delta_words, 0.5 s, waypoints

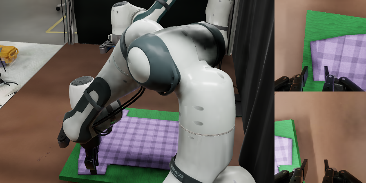R -65 742 1487, 2 100 -7, 29 6 95, 36. L -150 821 953, 5 100 6, 5 -6 100, 37. Camera 923, 0 48 88, 100 0 0

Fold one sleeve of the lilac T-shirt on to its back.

R right 8 up 2 away 11 tipaway 4 cw 5 tipleft 1 open 1 L right 2 down 10 tipnear 3 ccw 5 tipleft 2 close 1
